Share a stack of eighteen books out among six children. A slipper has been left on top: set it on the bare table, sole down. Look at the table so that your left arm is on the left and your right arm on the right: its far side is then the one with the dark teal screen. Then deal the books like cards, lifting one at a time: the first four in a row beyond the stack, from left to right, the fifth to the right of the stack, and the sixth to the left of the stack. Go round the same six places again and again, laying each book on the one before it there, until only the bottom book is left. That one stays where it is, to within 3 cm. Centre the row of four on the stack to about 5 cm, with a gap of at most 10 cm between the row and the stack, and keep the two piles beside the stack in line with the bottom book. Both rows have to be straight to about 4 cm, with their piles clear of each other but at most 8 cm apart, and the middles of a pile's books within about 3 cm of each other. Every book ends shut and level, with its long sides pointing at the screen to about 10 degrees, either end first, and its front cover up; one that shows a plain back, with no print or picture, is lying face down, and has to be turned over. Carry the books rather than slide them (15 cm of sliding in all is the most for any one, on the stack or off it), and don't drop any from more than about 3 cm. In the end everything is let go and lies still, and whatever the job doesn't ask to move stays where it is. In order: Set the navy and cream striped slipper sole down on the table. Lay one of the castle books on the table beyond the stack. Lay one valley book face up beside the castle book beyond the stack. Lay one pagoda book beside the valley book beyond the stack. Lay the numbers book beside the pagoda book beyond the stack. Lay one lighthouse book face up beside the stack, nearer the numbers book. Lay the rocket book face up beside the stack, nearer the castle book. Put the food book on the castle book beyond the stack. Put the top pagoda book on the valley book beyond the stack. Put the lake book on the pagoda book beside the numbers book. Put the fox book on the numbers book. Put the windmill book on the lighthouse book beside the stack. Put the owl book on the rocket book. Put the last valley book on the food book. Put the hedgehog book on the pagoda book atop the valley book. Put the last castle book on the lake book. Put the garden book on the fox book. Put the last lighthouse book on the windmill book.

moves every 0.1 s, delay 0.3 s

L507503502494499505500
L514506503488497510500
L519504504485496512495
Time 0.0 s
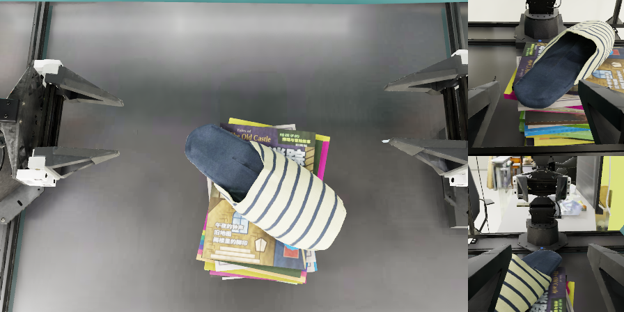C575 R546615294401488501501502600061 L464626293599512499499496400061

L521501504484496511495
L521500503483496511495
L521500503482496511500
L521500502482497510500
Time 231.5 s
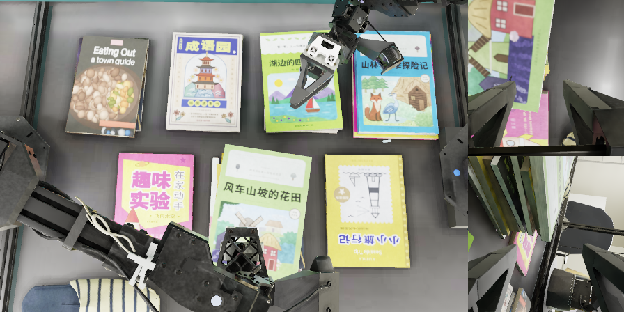C575 R525673319452528417487404475052 L504670248501599512498512401037

R484505485 L506502498500504499500
R488506487500498500500 L506502497499503499500
R491506490 L506503497499503499500
R492507490 L505503498
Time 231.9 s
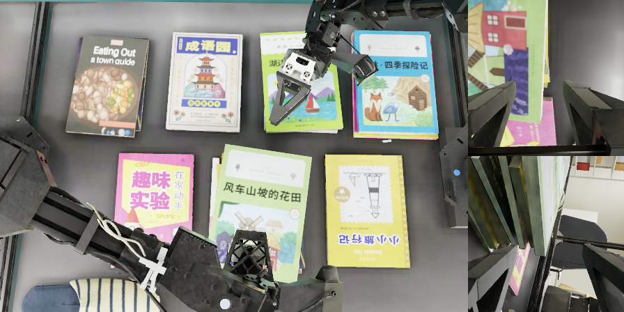C575 R517675312457525413490403477052 L505673247500599513491513401037

R493505491 L505502497
R494506491 L505501498
R494505492 L504502498499502499500
R494505491501499500500 L503501497
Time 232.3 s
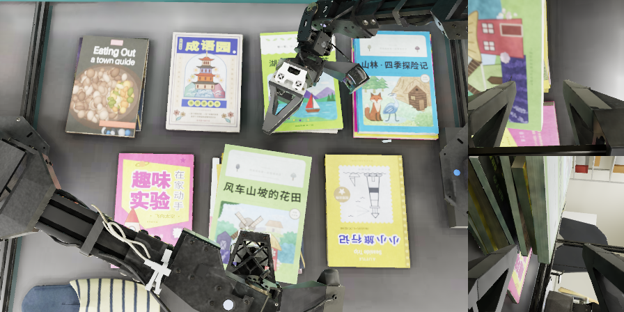C575 R514677309458524413490403478052 L505675247500599513488513402037

R494504492 L503502499
R496503494 L502501499
R497501496 L501500498
R497500498
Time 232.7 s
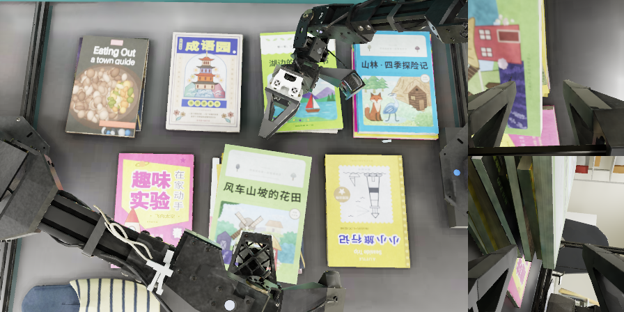C575 R513679307458524412490403478052 L506676247501599513487513402037

R497500498
R498500498
R498499498
R499499497
R499498498
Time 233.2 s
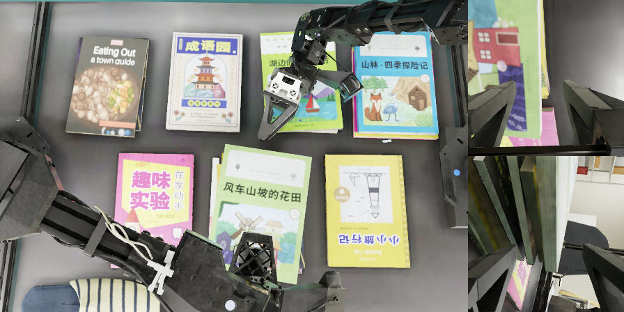C575 R512680307458524412490403478052 L506677247501599513487513402037

R499498500
R499498500
R499498501
R499498501
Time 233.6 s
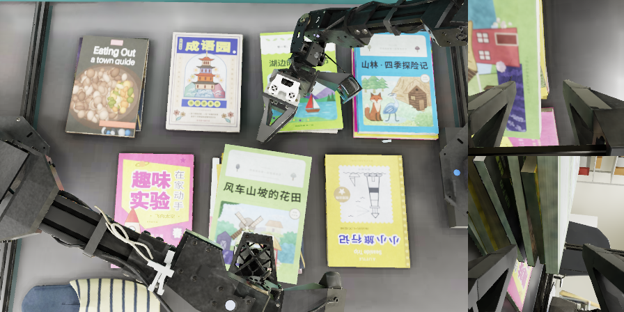C575 R512680306459525412490403477052 L506677246501599513487513402037

R500498500
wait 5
L501503500
L500505500
L500508499
L499509501
L499508500
L498508500
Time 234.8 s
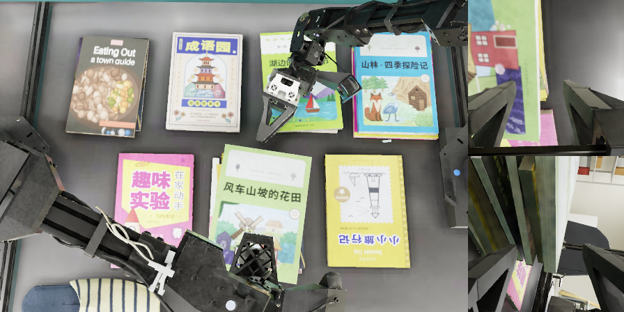C575 R512680306459525412490403477052 L507677246502599512487512402037

L498508501
L499507501
L499507501
L499507501
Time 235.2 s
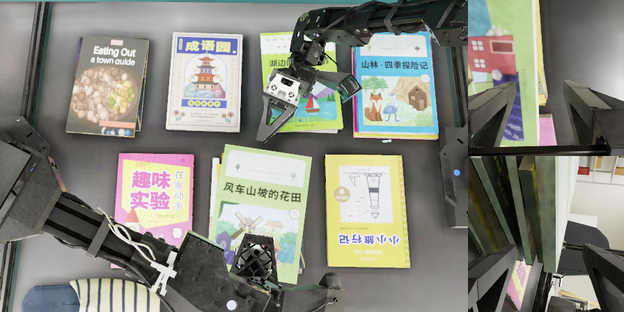C575 R512680306459525412490403477052 L507679246502599512486512402037

L498507500
L498508501
L500500500500500500500
L500500500
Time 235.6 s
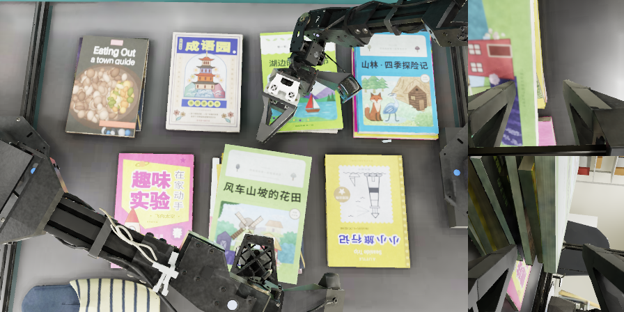C575 R512680306459525412490403477052 L507680246502599512486512402037

L499500500
hold
L500500506
L502499513
L502499519
L504499526
L505500533
L505500535
L505500533
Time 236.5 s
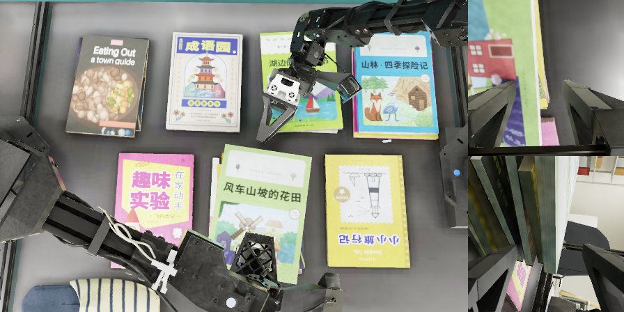C575 R512680306459525412490403477052 L507680247503599512484512402037

L503500525
L503501524
L503500524
L502501524501497501500
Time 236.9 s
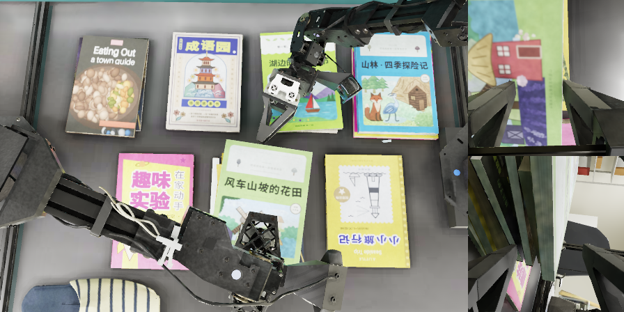C575 R512680306459525412490403477052 L509680254503599511484511402037

L503500524501497500500
L502502524501497501500
L502501523
L502501523
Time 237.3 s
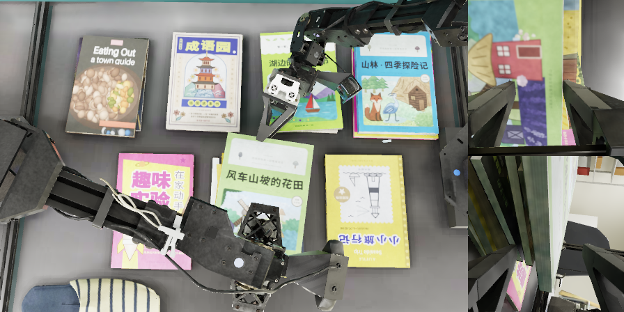C575 R512680306459525412490403477052 L509680257503599511484511402037

L502501521
L501501519501497500500
L500501516501497500500
L500501515
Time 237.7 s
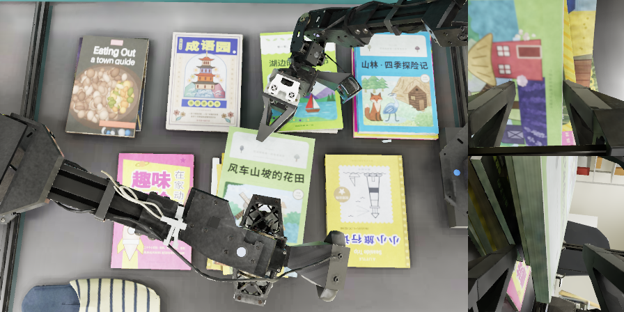C575 R512680306459525412490403477052 L510680260503599511484511402037

L500501515502497501500
L501500515
L501501514
L501501514
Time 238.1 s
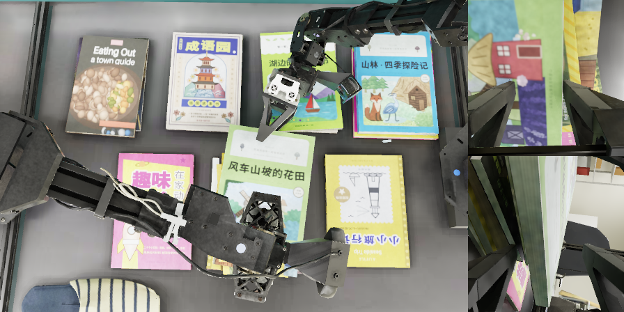C575 R512680306459525412490403477052 L510680261503599511484511402037

L501500508
L499500501
hold
hold
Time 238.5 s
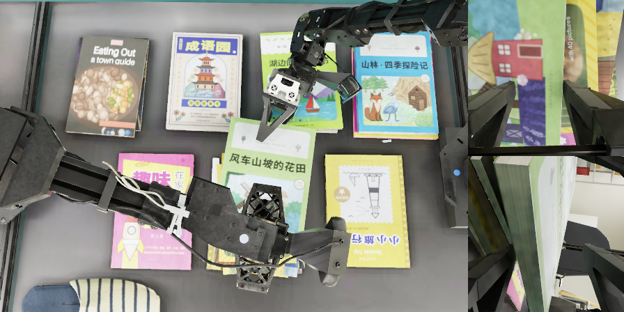C575 R512680306459525412490403477052 L510680265502599512486512402037

hold
L499500498
hold
hold
hold
L499501499
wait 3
R500497501499499500491
R501493501497499502491
R501490501497499503488
R500489502497500504492
R499489504497500504489 L496487492
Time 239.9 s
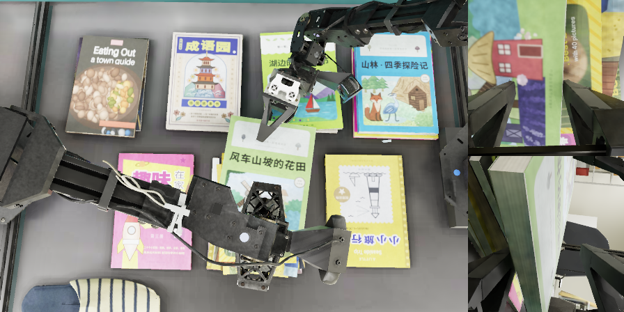C575 R512679306459524412490403478046 L510680265502599513487513402037

R499489504497500504491 L492475485
R499489503498501504495 L492468483
R499490504498501504492 L489465475498501497500
R499489504498501504492 L483466471497501496500
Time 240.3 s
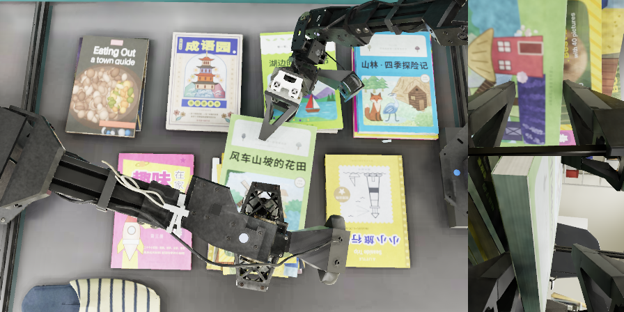C575 R513677306460520411493402482032 L509680265500599514487514402037

R500489504498500503495 L481472473498501496500
R499491504499501503477 L483481478498502497500
R498491503500501503477 L485488484
R498492504500501502487 L487491487
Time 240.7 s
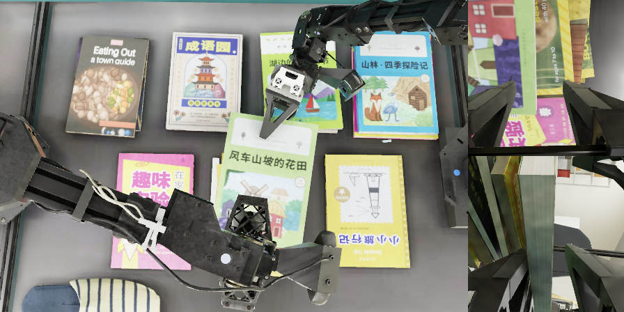C575 R513675306459516410495401485023 L503672258500599513487513402037

R498491503500501502487 L488491488
R499491504500501502487 L487491487
R498490503 L486492485
R499483503 L486492487
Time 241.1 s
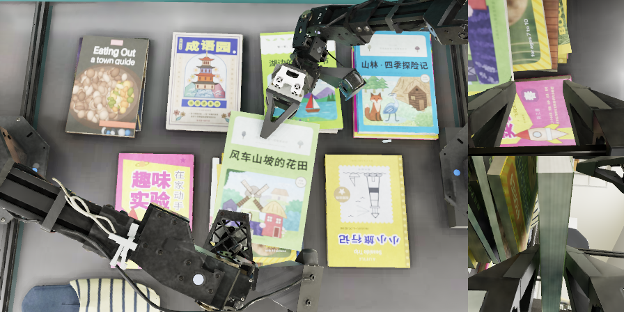C575 R513674306459515410495401485014 L497670253500599513487513402037

R500478503 L486493487
R507472501500500503490 L486493487
R515471500500499503490 L485493488
R525472497499498504490 L487493488
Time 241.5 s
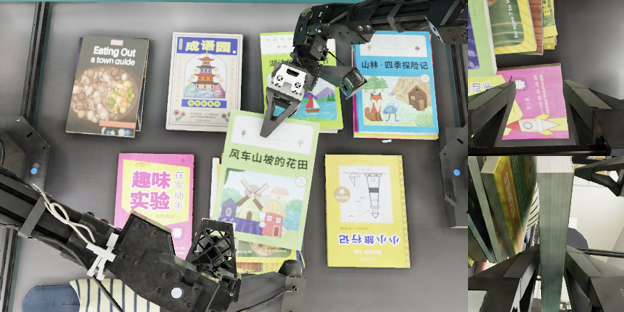C575 R513672306459516410496401485014 L492669250500599513486513402037

R532473495499497504490 L488493489
R527479495499497504490 L491494491
R529483492500497504490 L491495492
R533484489500496503490 L490495492
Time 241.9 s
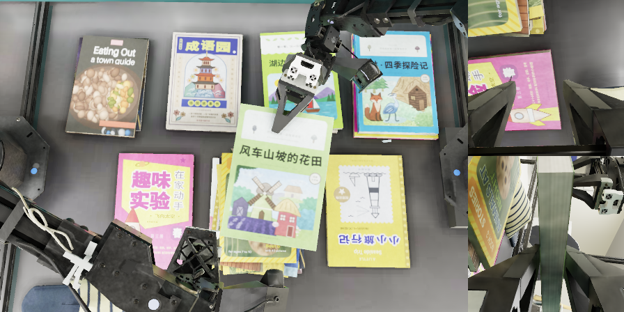C575 R519664305461514409499401485014 L487669247501599513486513402037

R535485488500495503490 L491495492
R536493489502497502490 L490495492
R538501487504497500490 L489496492
R533504489504498499490 L490496492
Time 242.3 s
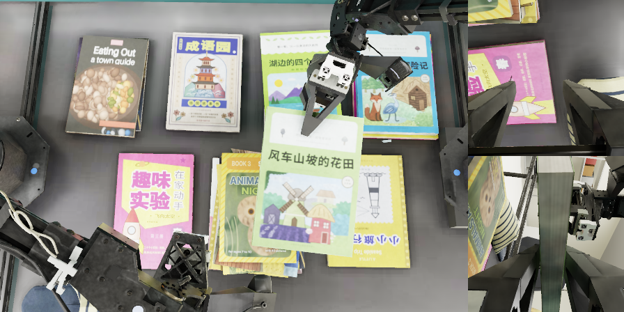C575 R529658302464513407503401485014 L483668246501599513486513402037

R531512489506498498490 L490495492
R531519490508499498490 L490496493
R531521491509500497490 L490496492
R526524493508500497490 L490496492
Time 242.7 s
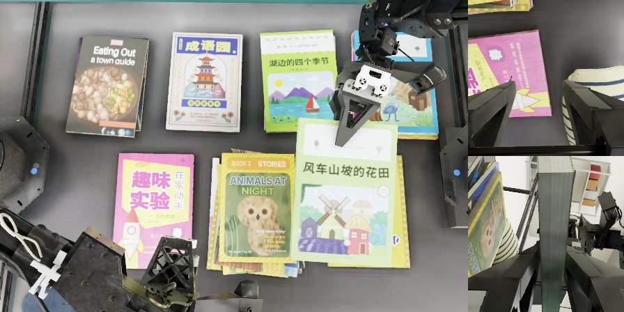C575 R542658297468518407504402480014 L479668244501599513486513402037

R522524495507500497490 L490496494
R518523496506500497490 L492496494
R514518496504500498490 L494496494
R510516497 L494497495
